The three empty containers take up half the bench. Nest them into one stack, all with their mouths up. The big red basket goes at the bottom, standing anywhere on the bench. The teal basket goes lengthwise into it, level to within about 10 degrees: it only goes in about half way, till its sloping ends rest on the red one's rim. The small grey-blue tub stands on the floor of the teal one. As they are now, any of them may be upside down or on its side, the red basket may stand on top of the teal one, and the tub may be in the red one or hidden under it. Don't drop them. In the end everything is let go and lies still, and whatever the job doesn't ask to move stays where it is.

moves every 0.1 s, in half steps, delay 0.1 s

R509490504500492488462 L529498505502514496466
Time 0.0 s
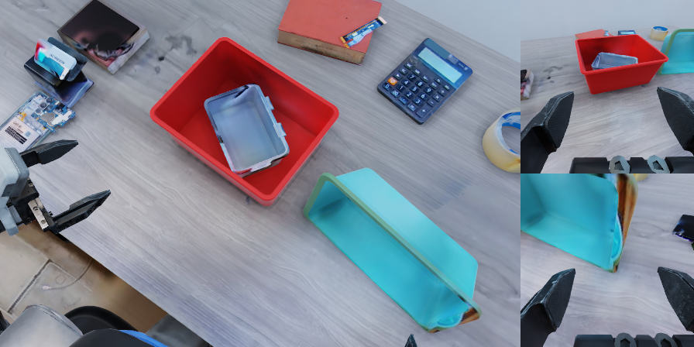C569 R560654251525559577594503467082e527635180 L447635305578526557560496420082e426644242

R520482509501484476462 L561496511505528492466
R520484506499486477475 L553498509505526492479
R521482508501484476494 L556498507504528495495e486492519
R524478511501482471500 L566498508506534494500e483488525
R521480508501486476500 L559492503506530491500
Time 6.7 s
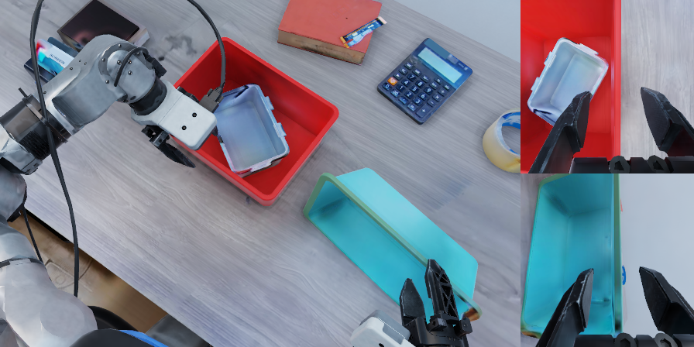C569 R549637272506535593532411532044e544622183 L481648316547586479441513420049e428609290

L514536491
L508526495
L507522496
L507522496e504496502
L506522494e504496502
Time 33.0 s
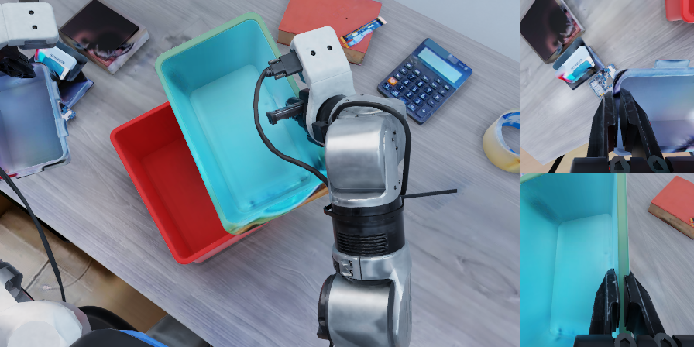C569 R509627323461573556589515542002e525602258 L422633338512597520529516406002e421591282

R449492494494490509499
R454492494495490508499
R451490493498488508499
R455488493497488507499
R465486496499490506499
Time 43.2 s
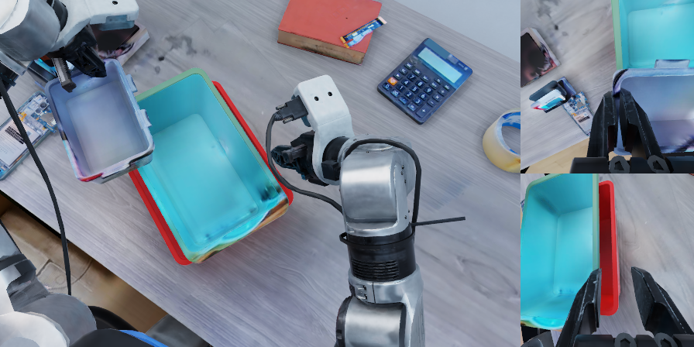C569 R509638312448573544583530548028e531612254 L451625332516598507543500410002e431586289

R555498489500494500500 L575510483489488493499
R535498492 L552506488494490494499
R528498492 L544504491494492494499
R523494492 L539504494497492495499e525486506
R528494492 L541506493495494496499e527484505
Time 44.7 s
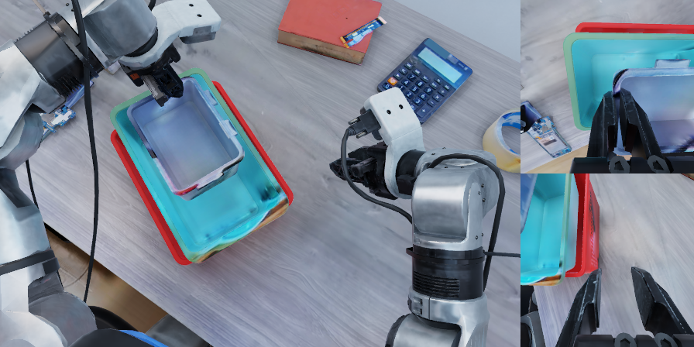C569 R527637308447573543582530549028e542609248 L473630328520598498553488416002e445584294

R501494502 L503496501
R498494501 L501494502
R498494501 L501494502
R498494501 L503494501
R498494501 L503494501
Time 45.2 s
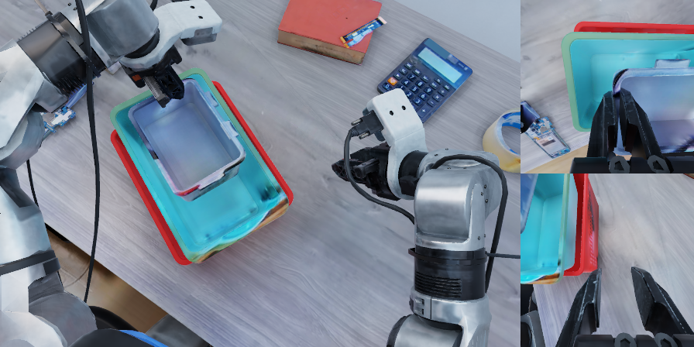C569 R528638308447574543582530549028e542609248 L473631328520598498553487416002e445584294

R498494501 L503494501
R498494501 L503494501
R498492501 L503494501
R498494501 L503494501
R499494503 L503494501
R498494504 L501494502
R499494503 L501496502
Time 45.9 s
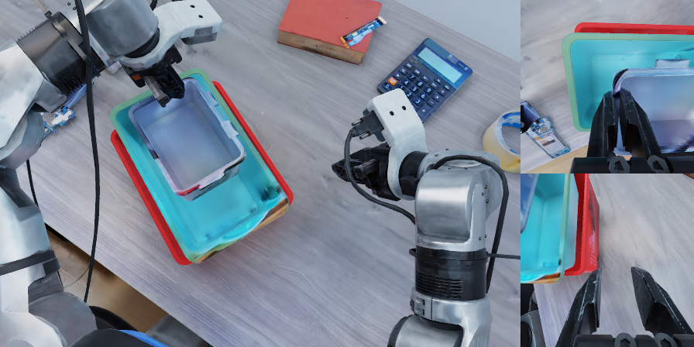C569 R528637308447573542581530549028e542609248 L473630328520598498553488416002e445583294

R498496501
R498496501
R498496501
R498496501
R498496501
R498496501
R498496501
R498496501
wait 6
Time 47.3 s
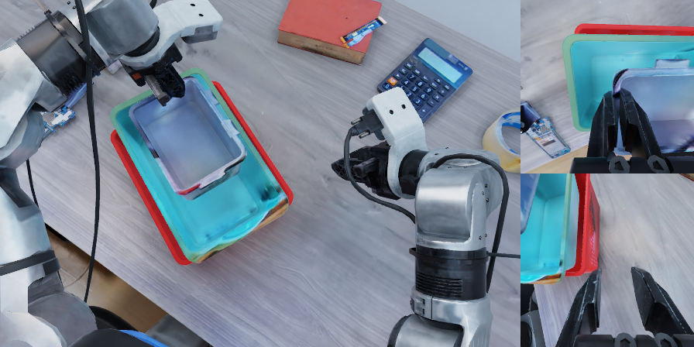C569 R528637308447573543581530550028e542608248 L474630328521598498553488416002e445584294

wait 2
L504520495501498497499
L509542492
L516558485
L514560491
L511534495
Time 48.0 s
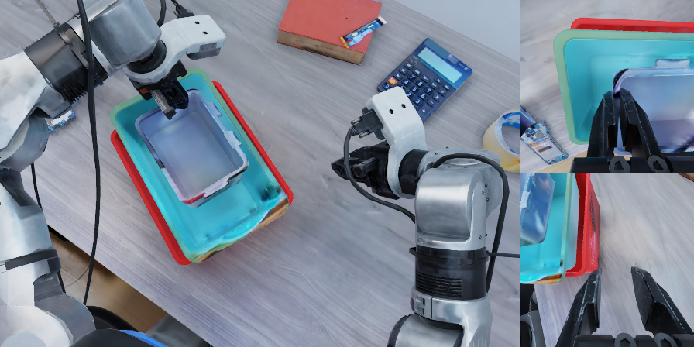C569 R527637308447573543581530550028e542608248 L474638327519598499554489416002e444587295

L510530496501502494499
L508530497
L506538494
L508520497
L508516497
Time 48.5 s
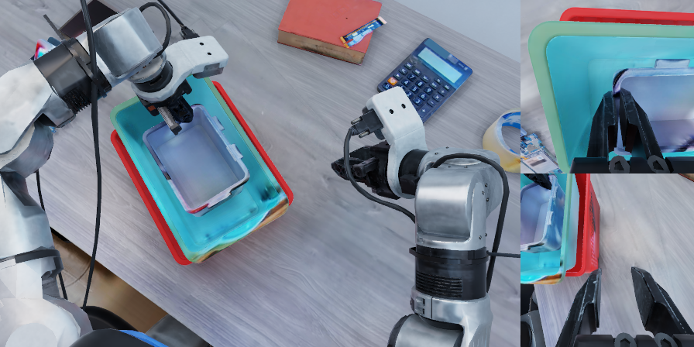C569 R527637308447573543581530550028e542608248 L474647327520598500553489416002e443592296

L505516497
L504520495
L507516496
L507512496e499496498
L507510496e500494500
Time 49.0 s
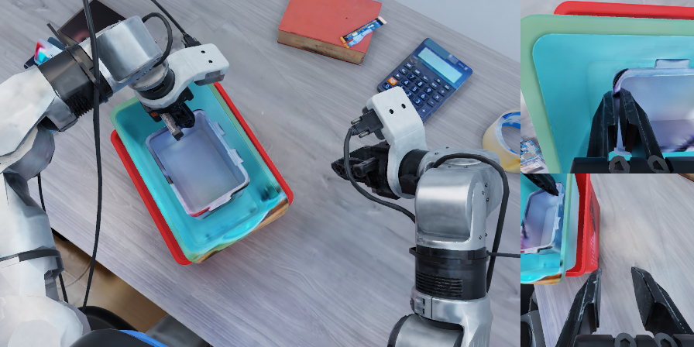C569 R527637308447573543581530550028e542608248 L474650327520598500553489416002e442594296

L501514494
L498516494
L500512496
L501510494
L501510494
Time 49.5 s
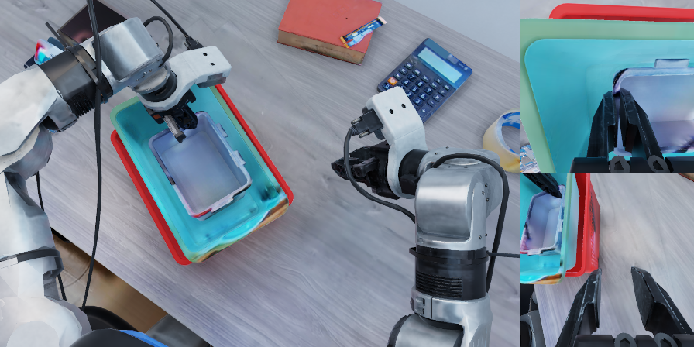C569 R527637308447573543581530550028e542608248 L475652327521598500552489416002e443594296

L500510493
L500508493
L500508493
L500508493
L500508493
L500508493
L500508493
L500508493
L498508494
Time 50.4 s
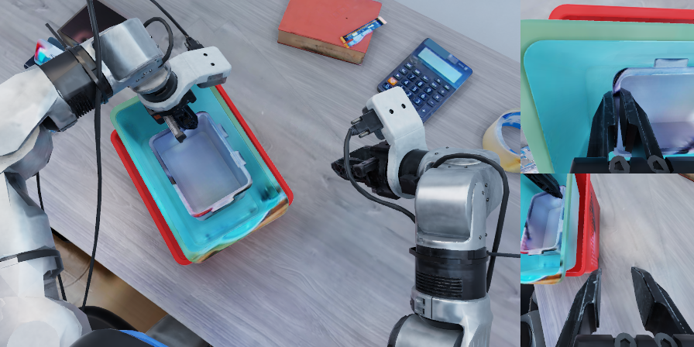C569 R527637308447573543581530550028e542608248 L475652327522598500553489416002e443594296

L498506494
L498506494497500499525
L498508494497500499525
L498504494497500499518
L501500497
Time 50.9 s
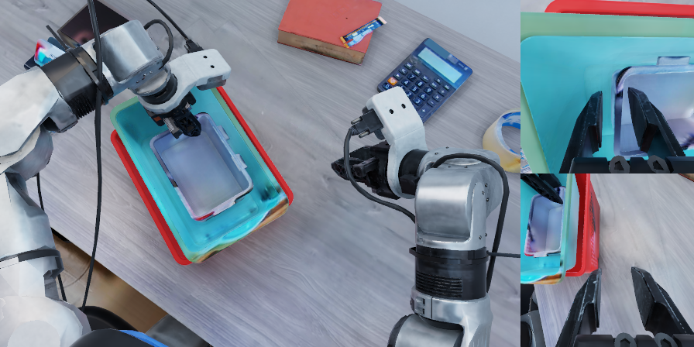C569 R527637308447573543581530550028e542608248 L475653327521598500553488416024e442594296

hold
hold
hold
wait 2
L491466501
L484434501501500502500
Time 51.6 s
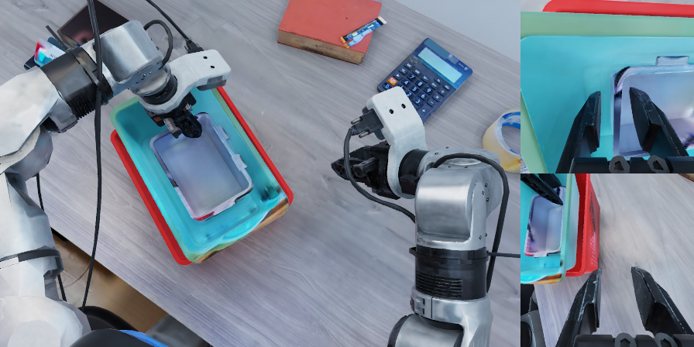C569 R527637308447573543581530550028e542608248 L475652327523597499552487416026e442593296

L476412503
L472414501502498506500
L472416501502498506500
L479416501502498506500
L482450502500498507500
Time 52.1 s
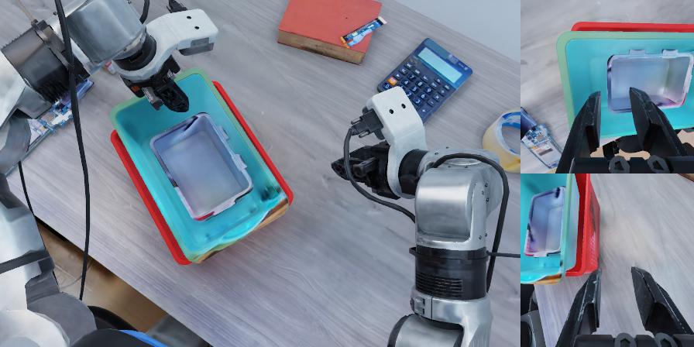C569 R527637308447573543581530550028e542608248 L473632327525597500551487415026e441585294

L484482505500496507500
L489504502499496506500
L495502503
L498500504
hold
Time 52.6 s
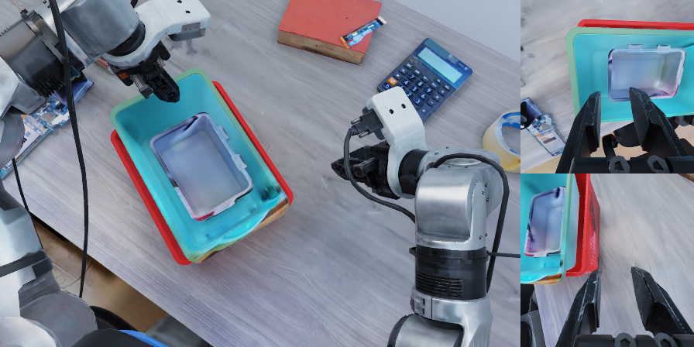C569 R527637308447573543581530550028e542608248 L471628327523597500553488416026e442582293

hold
L498500504
L498502504
hold
hold
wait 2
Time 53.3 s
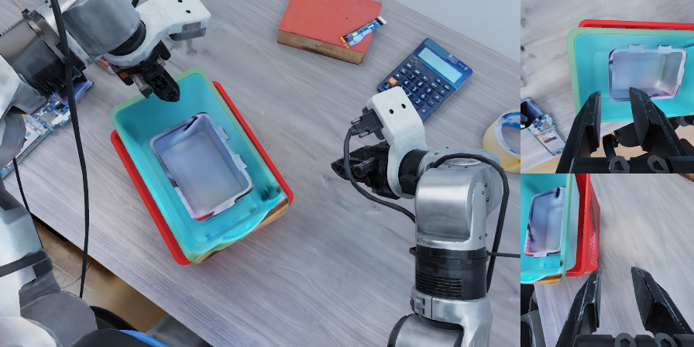C569 R527637308447573543581530550028e542608248 L471628327522598501553488416026e442582293

hold
hold
hold
hold
hold
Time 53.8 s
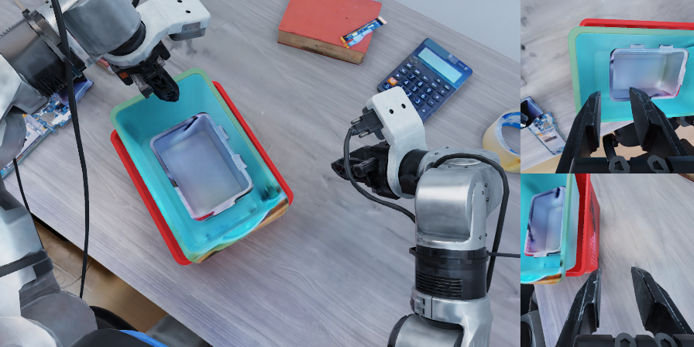C569 R527637308447573543581530550028e542608248 L471628327522598501553489416026e442582293

hold
hold
hold
hold
hold
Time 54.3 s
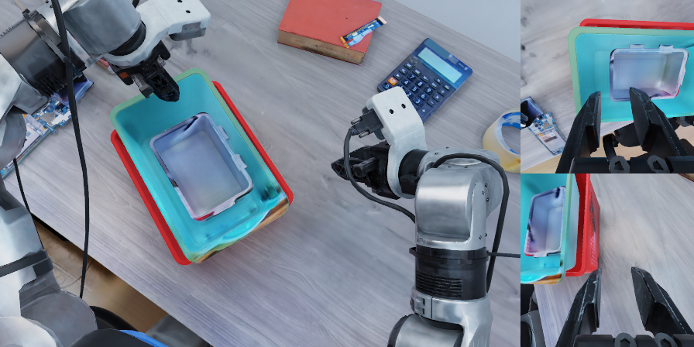C569 R527637308447573543581530550028e542608248 L471628327522598501553489416026e442582293

done
